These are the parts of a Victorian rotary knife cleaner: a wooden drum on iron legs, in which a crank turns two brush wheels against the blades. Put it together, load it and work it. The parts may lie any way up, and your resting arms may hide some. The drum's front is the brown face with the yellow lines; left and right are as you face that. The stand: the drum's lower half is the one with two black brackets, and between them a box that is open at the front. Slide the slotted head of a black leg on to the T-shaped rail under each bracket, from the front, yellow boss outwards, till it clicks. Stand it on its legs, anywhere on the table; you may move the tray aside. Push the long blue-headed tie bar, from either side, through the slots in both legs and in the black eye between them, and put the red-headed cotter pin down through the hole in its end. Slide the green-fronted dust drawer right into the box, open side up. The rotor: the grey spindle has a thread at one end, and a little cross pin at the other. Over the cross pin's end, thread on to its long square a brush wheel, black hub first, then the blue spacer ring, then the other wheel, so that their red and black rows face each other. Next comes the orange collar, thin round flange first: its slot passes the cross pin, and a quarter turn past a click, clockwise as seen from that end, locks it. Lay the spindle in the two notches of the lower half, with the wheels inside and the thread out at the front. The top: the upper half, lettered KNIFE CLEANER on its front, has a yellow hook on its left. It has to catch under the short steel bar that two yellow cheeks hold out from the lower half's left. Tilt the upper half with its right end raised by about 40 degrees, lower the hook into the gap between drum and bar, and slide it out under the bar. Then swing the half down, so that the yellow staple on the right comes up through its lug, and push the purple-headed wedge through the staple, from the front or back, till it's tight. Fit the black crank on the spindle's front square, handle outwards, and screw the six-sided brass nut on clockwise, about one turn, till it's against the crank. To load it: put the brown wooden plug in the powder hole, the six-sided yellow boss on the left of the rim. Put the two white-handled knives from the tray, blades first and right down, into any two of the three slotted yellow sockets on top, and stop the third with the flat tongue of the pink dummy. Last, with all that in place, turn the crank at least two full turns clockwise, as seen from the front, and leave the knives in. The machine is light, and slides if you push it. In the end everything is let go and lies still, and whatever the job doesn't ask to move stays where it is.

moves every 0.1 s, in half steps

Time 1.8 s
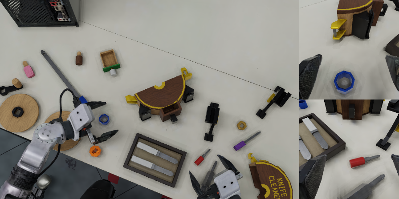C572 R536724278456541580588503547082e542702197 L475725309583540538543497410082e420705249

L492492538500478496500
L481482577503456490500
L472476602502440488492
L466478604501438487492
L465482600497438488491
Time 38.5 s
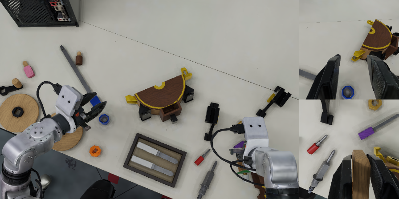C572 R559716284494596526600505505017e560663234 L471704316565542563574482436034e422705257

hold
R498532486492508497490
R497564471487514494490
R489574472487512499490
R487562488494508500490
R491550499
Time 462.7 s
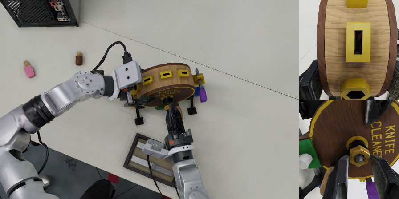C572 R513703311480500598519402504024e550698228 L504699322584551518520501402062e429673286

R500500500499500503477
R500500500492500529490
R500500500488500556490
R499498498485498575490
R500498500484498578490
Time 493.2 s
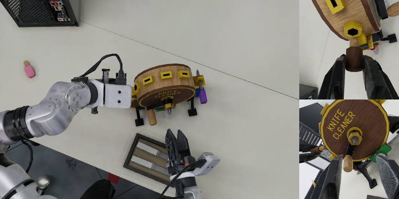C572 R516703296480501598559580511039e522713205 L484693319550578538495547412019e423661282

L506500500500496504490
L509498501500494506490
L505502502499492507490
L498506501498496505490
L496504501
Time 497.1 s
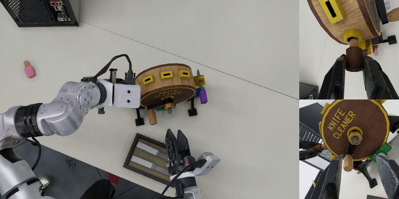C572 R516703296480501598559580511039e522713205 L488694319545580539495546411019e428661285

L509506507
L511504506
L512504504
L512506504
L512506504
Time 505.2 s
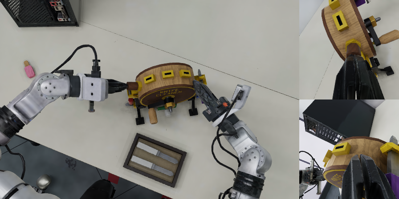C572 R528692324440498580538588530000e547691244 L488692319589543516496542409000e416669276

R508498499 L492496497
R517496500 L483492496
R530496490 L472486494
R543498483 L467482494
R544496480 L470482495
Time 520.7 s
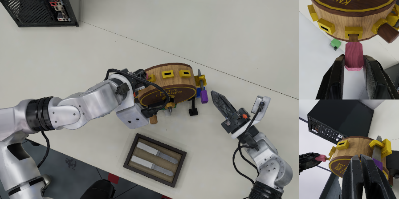C572 R538691316440498580537588530000e552689239 L496679321537573557417554486022e434657287

L509516501e504494500
L509516501
L507514501
L509514501
L510516503
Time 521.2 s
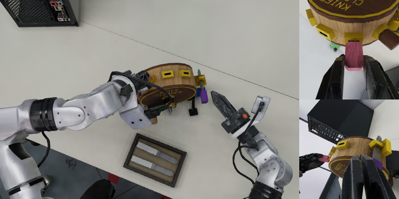C572 R538691316440498580537588530000e552689239 L497681322537573557417554486022e435656288

L507514501
L505508502
L503506501
L503506501
L503506501
L503506501
L502506499
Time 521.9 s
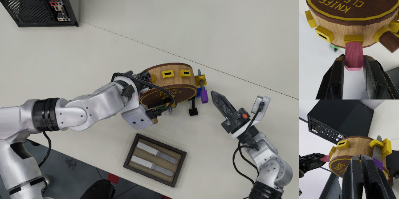C572 R538691316440498580537588530000e552689239 L498682322537573558417554486022e436657288

L500500500
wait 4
L500502500
L502502499498500501520
L502502499498500501520
L500502500498500501515
hold
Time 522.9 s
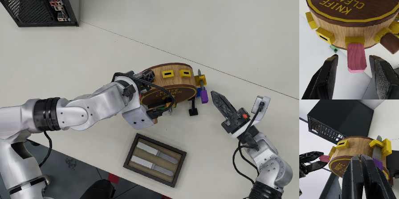C572 R538691316440498580537588530000e552689239 L499682322538573557416553487040e436657288

hold
hold
hold
L493488492
L487478484
L488468475
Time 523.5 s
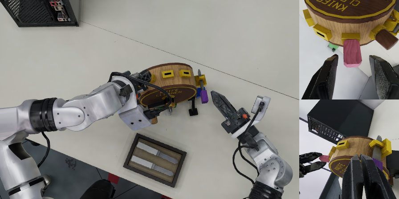C572 R538691316440498580537588530000e552689239 L496681321536574557416553485040e435656287

L491466471
L489466472
L487466473
L493478481
L498490490
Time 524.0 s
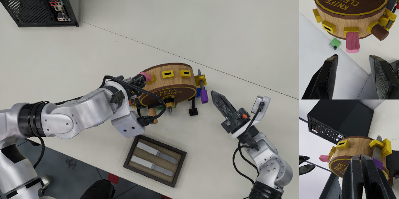C572 R538691316440498580537588530000e552689239 L494675316537574557416553486040e432653286

L500496496e499490496
L501496497e499490496
hold
L502504499
hold
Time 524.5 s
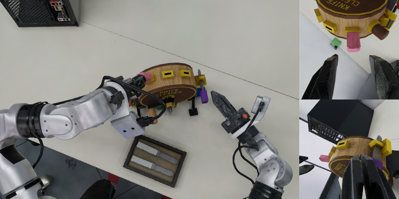C572 R538691316440498580537588530000e552689239 L494674316537573557417553486040e432652285

hold
hold
hold
hold
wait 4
R506506467500492489514
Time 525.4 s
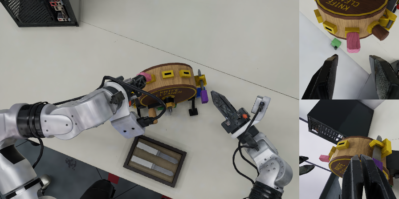C572 R539691316440499580538587530002e553688238 L494674316537573557416553486040e432652285

R512512435500486478509
R487522430498474462511
R455524443499466455505
R443526454500462451511
R444530458499462449509
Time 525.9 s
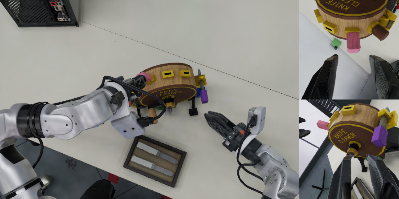C572 R534694303427518566554574540019e557686232 L494674316537573557416553486040e432652285

R446532461498464447512
R446530463498464447508
R449530464499464449500
R452530466499464449500
R454530467498466447500
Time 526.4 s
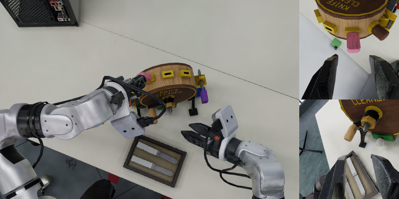C572 R521699295423547543564550558029e558681233 L494674316537573557416553486040e432652285

R457532468498466447500
R458534470498468447500
R459534469498468447500
R455534469498468447500
R455536469498468447500
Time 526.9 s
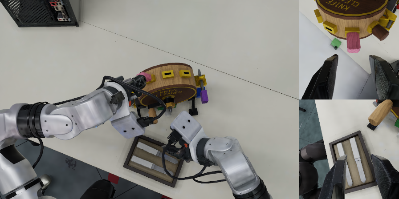C572 R509705287438575523559525576029e555675242 L494674316537573557416553486040e432652285

R455538469498468447500
R457538468498468447500
R457542468498470447500e446470565
R454546465498470447500e439456563
R461554468494478459500
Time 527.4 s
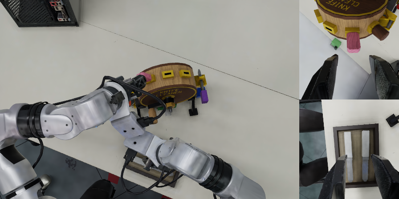C572 R499711282466593514544502590029e546670255 L494674316537573557416553486040e432652285

R468558474491484473500
R484552493497496486500
R493546503499500492500
R499528509e498496501
R498512512e501486502
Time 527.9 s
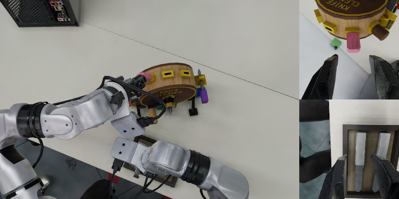C572 R495722278477597508536500593029e539672259 L494674316537573557416553486040e432652285

R499504509
R496502501
R498500505
R500498506
R500498506
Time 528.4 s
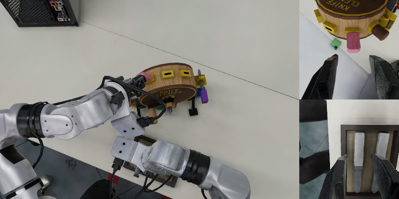C572 R495722278477597508537501593029e539670259 L494674316537573557416553486040e432652285

R500498504
R500500504
hold
hold
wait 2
R497518508501502502509
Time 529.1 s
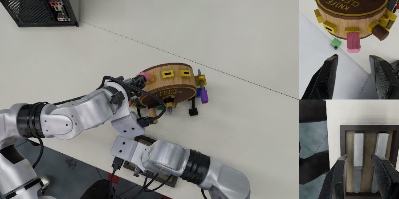C572 R494722279477597509537501593031e539670259 L494674316537573557416553486040e432652285

R493536514501506502509
R492544512500504500505
R494540507e494504502
R497532503e496496501
R497528499
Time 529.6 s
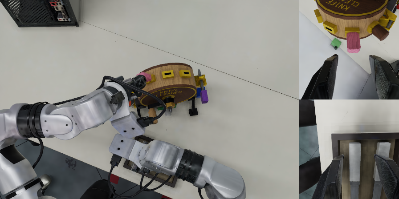C572 R493729281477597510539500592037e538673260 L494674316537573557416553486040e432652285

R497524499
R497520497
R499514498
R501508497
R500504496498500501462
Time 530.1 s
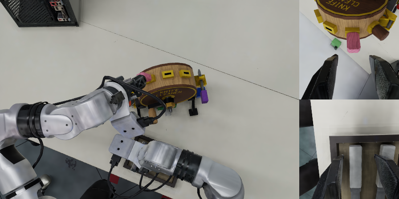C572 R492732282477597510539500592030e537674260 L494674316537573557416553486040e432652285

R500504496498500501462
R500504496498500501478
R500504496498500501485
R500504496498500501485
R500504496498500501485
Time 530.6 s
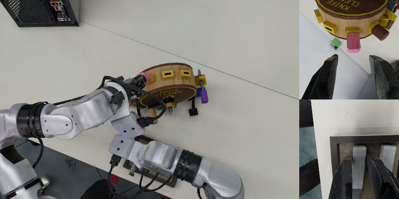C572 R492732282476597510539500592016e537674260 L494674316537573557416553486040e432652285

R501502497
R501502497
hold
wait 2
R503448507509504505490 L504476509495508483500
R507394517516508513490 L506452519488518466500
